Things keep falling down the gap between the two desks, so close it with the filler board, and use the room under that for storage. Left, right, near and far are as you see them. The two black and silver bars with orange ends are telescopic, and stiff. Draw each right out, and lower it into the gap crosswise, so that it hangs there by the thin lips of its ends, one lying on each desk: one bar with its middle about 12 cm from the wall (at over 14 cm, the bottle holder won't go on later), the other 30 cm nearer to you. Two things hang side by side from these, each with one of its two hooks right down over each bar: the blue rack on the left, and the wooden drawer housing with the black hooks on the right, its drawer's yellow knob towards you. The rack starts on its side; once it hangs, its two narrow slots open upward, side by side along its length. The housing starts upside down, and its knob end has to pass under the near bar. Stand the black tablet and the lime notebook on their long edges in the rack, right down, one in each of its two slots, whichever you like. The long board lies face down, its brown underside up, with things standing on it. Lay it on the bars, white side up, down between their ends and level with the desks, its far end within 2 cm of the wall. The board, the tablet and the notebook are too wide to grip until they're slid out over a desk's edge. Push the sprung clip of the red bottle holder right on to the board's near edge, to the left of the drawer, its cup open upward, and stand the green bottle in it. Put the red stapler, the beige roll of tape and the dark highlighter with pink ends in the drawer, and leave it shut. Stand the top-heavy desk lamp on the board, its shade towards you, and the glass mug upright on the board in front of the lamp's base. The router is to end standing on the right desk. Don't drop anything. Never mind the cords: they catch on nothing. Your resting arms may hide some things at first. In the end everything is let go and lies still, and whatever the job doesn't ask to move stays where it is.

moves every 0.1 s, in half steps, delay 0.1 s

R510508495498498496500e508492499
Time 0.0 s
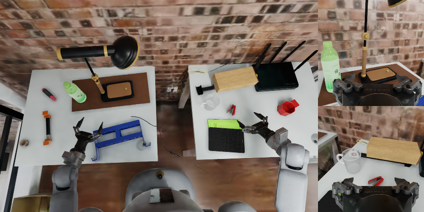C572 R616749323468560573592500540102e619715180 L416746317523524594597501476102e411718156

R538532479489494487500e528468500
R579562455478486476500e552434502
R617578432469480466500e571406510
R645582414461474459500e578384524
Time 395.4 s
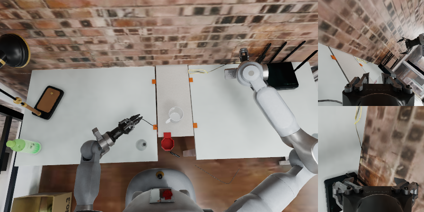C572 R607717385530571563482439577101e631674260 L477753323578508562554440440031e418739186

L466494547522494552500e506510528
L452488552522492552500e506508528
L440480557522490552500e504508530
L427472560522486552500e506508530
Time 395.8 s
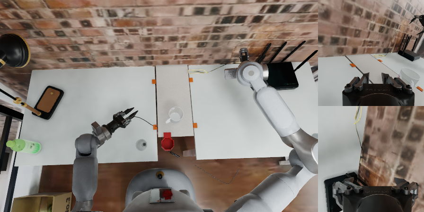C572 R607717385530571563482439577101e631674260 L468754333568528568574476437031e419741192

L415462561522482552500e506508528
L405450560522480552500e506506528
L398438554524478550500e506506528
L392426549524476550500e506506528
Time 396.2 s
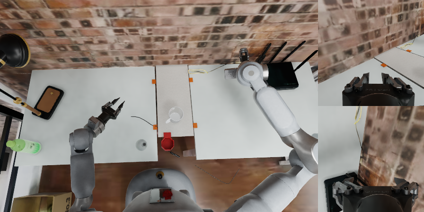C572 R607717385530571563482439577101e631674260 L448748345543540581583517447031e420742198

L389418541522474548500e506506530
L387404535522472544500e504504530
L388400525521472540500e504504528
L389396515521472538500e506504528
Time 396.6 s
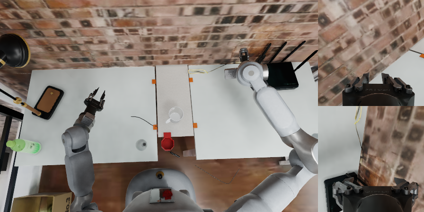C572 R607717385530571563482439577101e631674260 L423732353512537592578553468031e421743203

L394394505519472537500e506502526
L403392496517472535500e504502524
L411396487517474531500e504502522
L422402480516476527500e505502518
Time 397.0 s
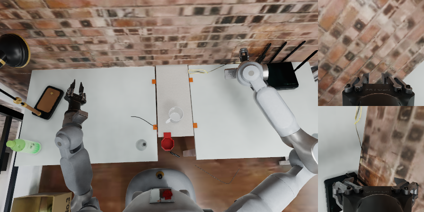C572 R607717385530571563482439577101e631674260 L400711354484525596565576492031e421743208

L430410478514476523500e505502516
L442420477514480519500e503500516
L452432476511484517500e503500512
L462446479509486513500e503500510
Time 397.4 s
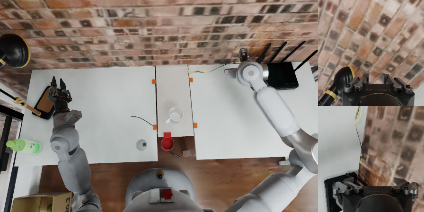C572 R607717385530571563482439577101e631674260 L386693349465511593551586508031e422743211

L477458484507490507500e503500510
L487476489504494504500e502500506
L496488496e502500502
L498496498
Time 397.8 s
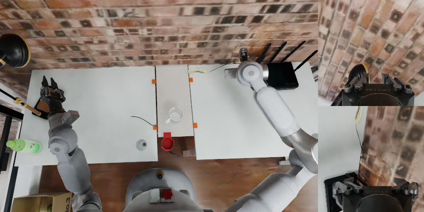C572 R607717385530571563482439577101e631674260 L381687346459506591545588515031e422743213

hold
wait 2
L494500500500498500500e500500502
L482502501498494502500e503500510
L464508505496488504500e508502521
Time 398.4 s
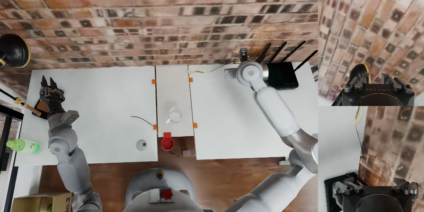C572 R607717385530571563482439577101e631674260 L380686346458505590544588515031e423743213

L449514510494484504500e513502531
L439520513493480507500e515500541
L429520512491476509500e518500547
L427524512487472507500e521498555
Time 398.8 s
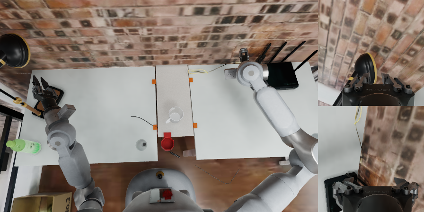C572 R607717385530571563482439577101e631674260 L368687347445506583537591518031e425743220

L425522510485470509500e523494562
L431520512485470509500e527492564
L437520511483470509500e527488566
L445512511483470511500e527484566
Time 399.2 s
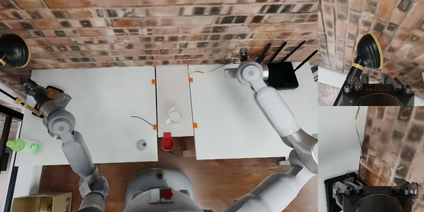C572 R607717385530571563482439577101e631674260 L352690347427509568525596515031e430742232

L453506510483472511500e529482566
L463502513481474512500e529478566
L471492512481474514500e527474566
L481486514483476513500e527474562
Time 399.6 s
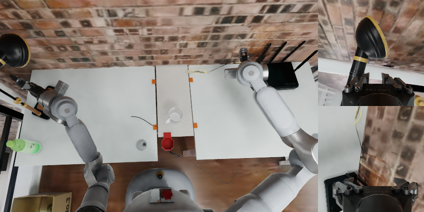C572 R607717385530571563482439577101e631674260 L342688347413507549512599507031e436738246

L491482517483480511500e527472556
L499476516483482511500e524472552
L503472516487484511500e520474545
L507474515489488509500e517476537
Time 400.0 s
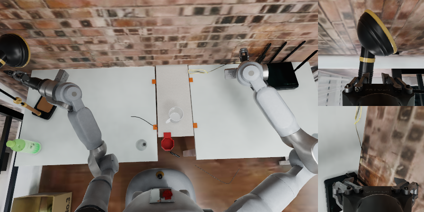C572 R607717385530571563482439577101e631674260 L340682348406503533502600497031e441733257

L507478513491492509500e514480529
L507482513493494507500e512486521
L507492509494496504500e507490513
L504498506e502496506
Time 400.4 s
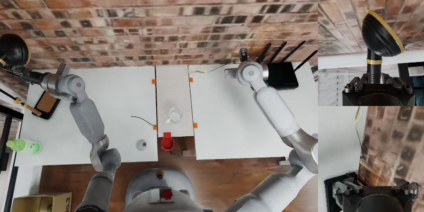C572 R607717385530571563482439577101e631674260 L341677350404499527496599491031e443729262

L502502504
hold
hold
hold
L502498502500500500540
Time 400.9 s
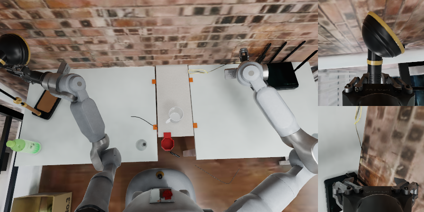C572 R607717385530571563482439577101e631674260 L341677350404499527496599490031e444729263

L502496500500500500540
L502498500500502500540
L502500500500502500524e486502495
L500500498500500500512e486502495
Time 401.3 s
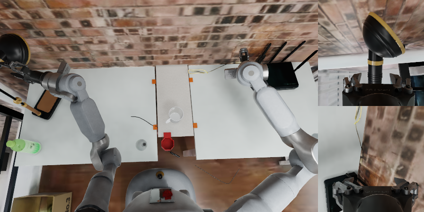C572 R607717385530571563482439577101e631674260 L342677351404499527496599490076e444729263

hold
L470500506
L449500514
L451500510
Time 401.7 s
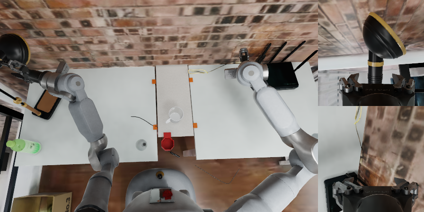C572 R607717385530571563482439577101e631674260 L339676352404498528496599491084e441728263

L463502511
L465504511
L464502507
L472502506
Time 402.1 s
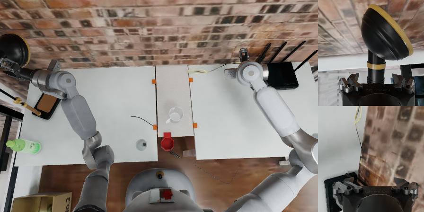C572 R607717385530571563482439577101e631674260 L331676354404498527496599491084e436726265

L478500506
L484500503
L486502501
L484502501
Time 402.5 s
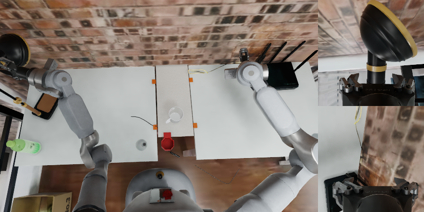C572 R607717385530571563482439577101e631674260 L327676355404498527496599490084e434724266

L482500503
L482500503
L486502501
L492502501500500500460
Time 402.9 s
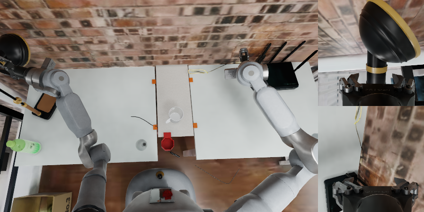C572 R607717385530571563482439577101e631674260 L325676355404498527496599490084e433723267

L496500500500500500460e504496506
L496500498500500498460e504496506
L498502500500500498460
L498500498500500500460
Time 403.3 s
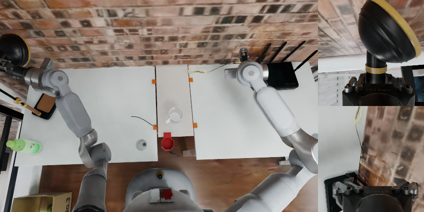C572 R607717385530571563482439577101e631674260 L324676356404499527496599490044e433723267

L498498498500500500460
L498500498500500500460
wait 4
L500488498
L500476498
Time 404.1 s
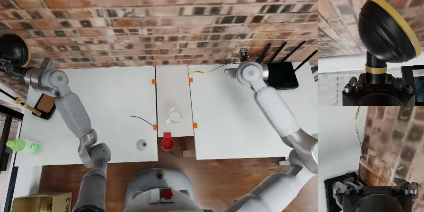C572 R607717385530571563482439577101e631674260 L324676356404499528496599490044e433723267

L500454500
L500432500
L502434498504498506490
L502448494505498508490
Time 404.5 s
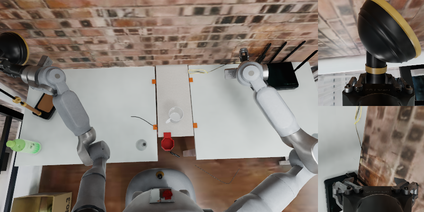C572 R607717385530571563482439577101e631674260 L323673356404502528499599489043e432721269

L502468496502500506490
L502470498502500506490
L502468496504498506490
L502468496504498506490
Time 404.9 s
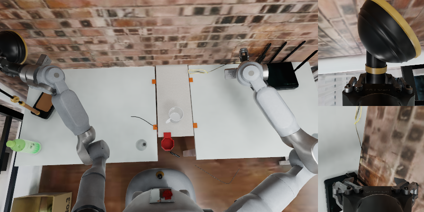C572 R607717385530571563482439577101e631674260 L323672356404502528499599489043e432720270

L502472498
L502484498
L500490498
L500494500
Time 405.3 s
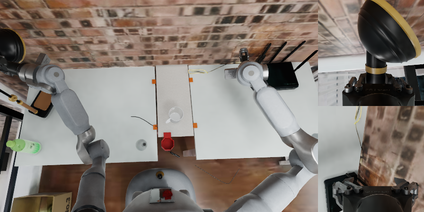C572 R607717385530571563482439577101e631674260 L324669356404500527497599490043e432720270

hold
hold
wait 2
L530496502500514500490
L560492503500526500490
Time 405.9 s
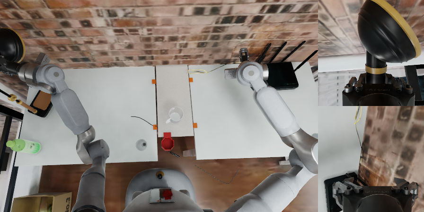C572 R607717385530571563482439577101e631674260 L324668356404499529496599490043e432720270

L566492501500526500490
L564488499500526500490e488536455
L568488496502528500490e476534450
L564488497500524502490
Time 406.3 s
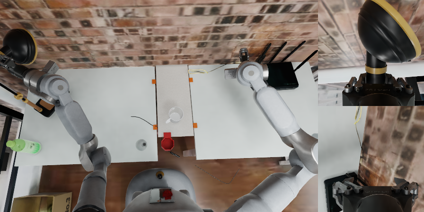C572 R607717385530571563482439577101e631674260 L337666357412500547495599491043e432727262

L564488495500524502490
L568490496500528500490e472522454
L562494497502526498490e462518455
L560488497500526500490
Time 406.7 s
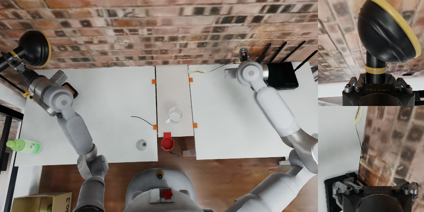C572 R607717385530571563482439577101e631674260 L351664358422499563493599492043e429732254

L566490497500528500490
L560492495500524500490
L558492493500524500490e473508466
L564492497500528498490e467506465
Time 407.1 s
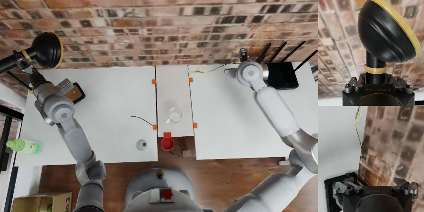C572 R607717385530571563482439577101e631674260 L364662358436499577491599494043e425735248

L560492497500526500490
L560492497500526500490
L562492495500526500490
L556492495500524500490
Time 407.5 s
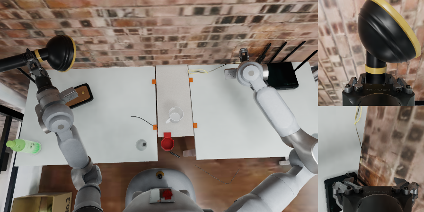C572 R607717385530571563482439577101e631674260 L378660359452499588489599495043e421736243

L556492495500524498490
L560494495500526498490
L558494495500526500490e485502483
L556494495500526500490e483500485
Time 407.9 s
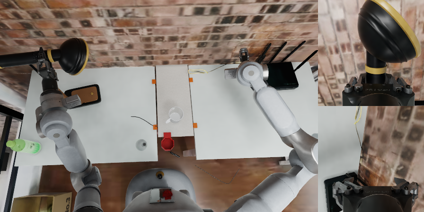C572 R607717385530571563482439577101e631674260 L392658360470499595489599498043e421736241

L560492497500526500490
L558494497500524498490
L556494497500524498490
L560492497500528498490
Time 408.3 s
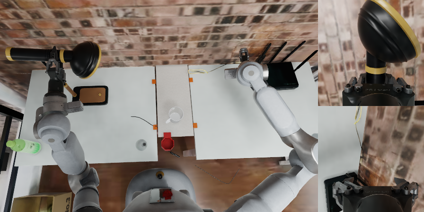C572 R607717385530571563482439577101e631674260 L405657360489499599488599500043e418736240

L556490497500526498490
L554490498500524498490
L560490499500526498490
L556494501500526498490
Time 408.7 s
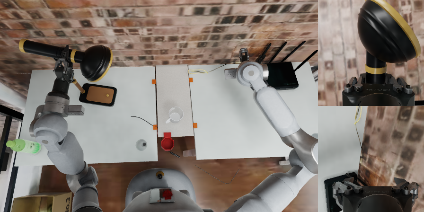C572 R607717385530571563482439577101e631674260 L419654360508499600488599502043e417735241

L554496502498526500490
L560496501498528498490
L556494501500524498490
L558496503498526498490
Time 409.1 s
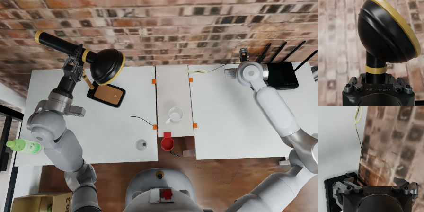C572 R607717385530571563482439577101e631674260 L432652360527499596488599505043e416733244

L560494503498528498490
L554492502500524496490
L526500502498514496490
L524500502498512498490
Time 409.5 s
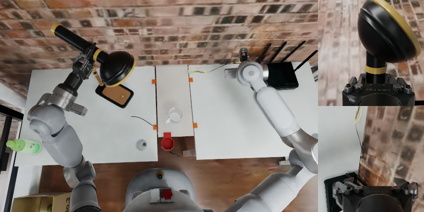C572 R607717385530571563482439577101e631674260 L444651360543499590489599506043e415731248

L526498502500514498490
L528496500500514496490
L520498500498510496490
L518498501500510498490
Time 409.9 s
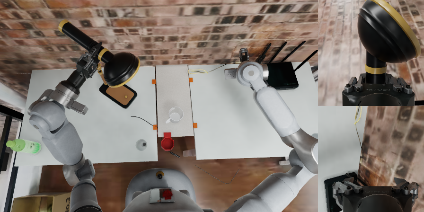C572 R607717385530571563482439577101e631674260 L450650361550499587489599507043e415729249

L514498501500508498490
L512498501498508496490
L514496499498508496490
L512498499500508496490
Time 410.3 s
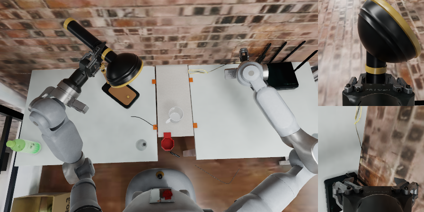C572 R607717385530571563482439577101e631674260 L453650361554500584489599507043e414728251

L508500499500506498490
hold
hold
hold
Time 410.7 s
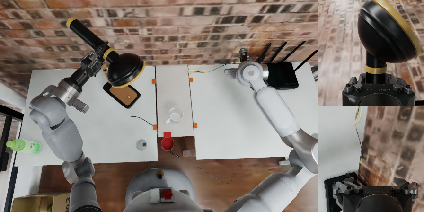C572 R607717385530571563482439577101e631674260 L455650361556500583489599507043e414728252

hold
hold
hold
hold
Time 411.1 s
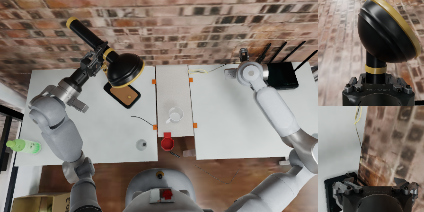C572 R607717385530571563482439577101e631674260 L455650361557500582490599507043e414728251

L498502500e498500496
L488506499e485500487
L476512498e464498473
L462518499e444494456
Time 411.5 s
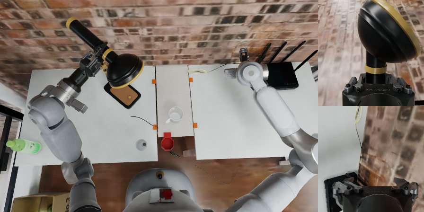C572 R607717385530571563482439577101e631674260 L454650360557499582491599508043e412728249

L454522498500496502490e431486445
L446526496e420478434
L443524493e412466425
L441520491498498504490e405450419
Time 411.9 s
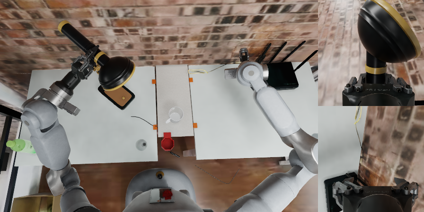C572 R607717385530571563482439577101e631674260 L443654359556499583490599508043e395722236

L441514489e403432418
L445508486498500504490e405416415
L453500488e411398419
L459492491500502504490e420380428
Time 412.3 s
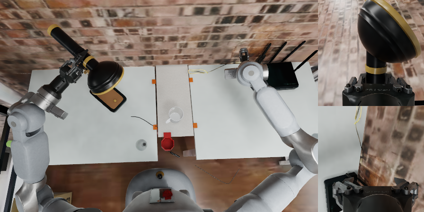C572 R607717385530571563482439577101e631674260 L435655356557500582488599508043e378708221

L471484494500504504490e431364439
L486480499498504504490e442352457
L502476506498506504490e458346473
L517472511500508502490e473344492
